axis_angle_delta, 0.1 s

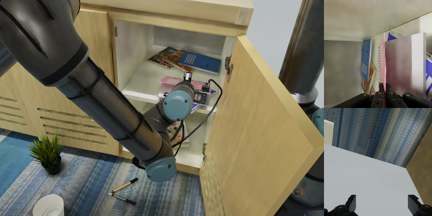R 364 -852 870, 47 -2 -88, 2 100 -1, 88. L 399 -217 520, 87 -31 -38, -35 13 -93, 3. Camera -326 -4 1006, 77 -13 -63, -11 -99 6

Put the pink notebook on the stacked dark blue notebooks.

left position: 0.1 0.0 -0.1; rotation: -0.91 0.41 0.10 0.1; gripper: 0.0
